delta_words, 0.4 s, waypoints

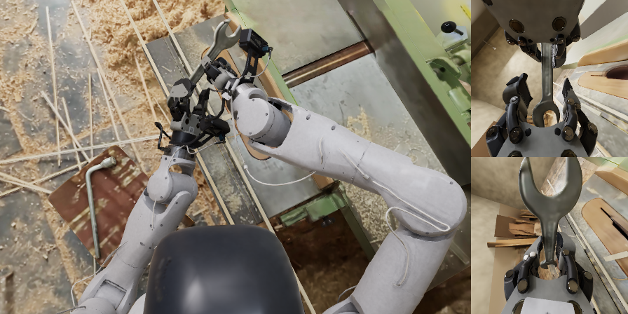R -12 783 446, -47 41 78, 66 75 0, 26. L -44 810 395, 20 -21 96, 63 77 3, 62. Camera 1002, 6 96 27, 100 -6 0

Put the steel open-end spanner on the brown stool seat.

R up 3 away 1 tipaway 0 close 26 L left 1 up 1 away 19 tipaway 0 open 1
